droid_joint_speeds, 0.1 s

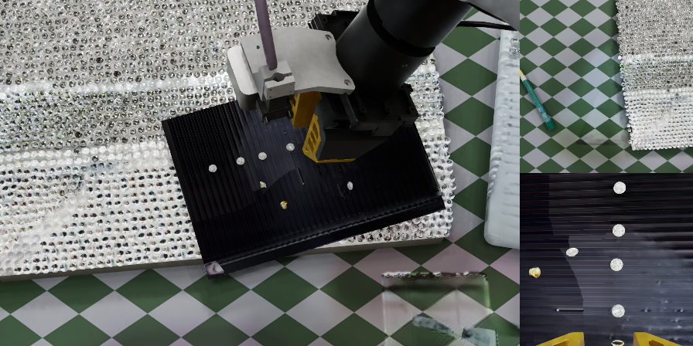R joints 21 116 82 -58 -29 -87, 311 -25 62, -21 45 -87, 95 31 -7, 21. L joints 14 76 97 -84 6 11, 267 279 318, 46 2 -89, 2 -100 -1, 94. Camera 8 5 718, 38 1 -93, 0 -100 -1

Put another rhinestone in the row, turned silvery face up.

[0.30, 0.02, 0.14, -0.13, 0.75, 0.30, 0.79, 0.00, 0.00, 0.00, 0.00, 0.00, 0.00, 0.00]
